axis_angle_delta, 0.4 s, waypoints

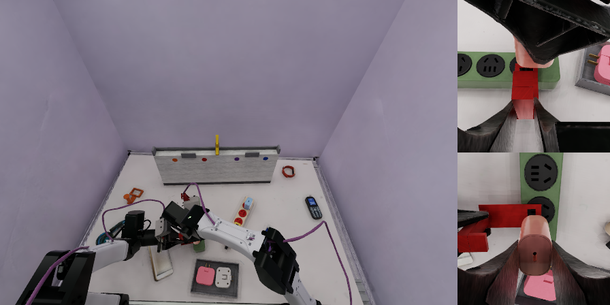R 248 88 91, 39 9 -92, 23 -97 1, 29. L 245 149 67, 21 -94 -26, -97 -23 3, 16. Camera -46 -24 880, 69 -1 -72, 1 -100 3

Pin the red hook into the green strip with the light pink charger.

right position: 0.9 0.6 -0.6; rotation: 0.92 -0.24 0.29 1.1; gripper: 0.0
left position: 0.4 -0.1 0.1; rotation: -0.09 -0.97 -0.22 1.5; gripper: 0.0
